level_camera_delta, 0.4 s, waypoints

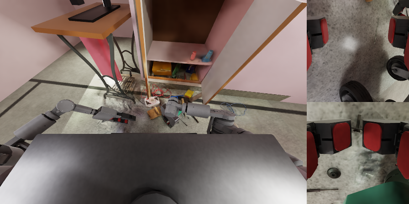R 145 903 310, 5 100 3, -57 0 82, 3. L -222 774 288, 69 73 6, 73 -68 -6, 106. Base. Camera 931, 0 84 54, 100 0 0

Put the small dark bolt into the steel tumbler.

R500476501500500499497 L500500500500501500500 B500500500
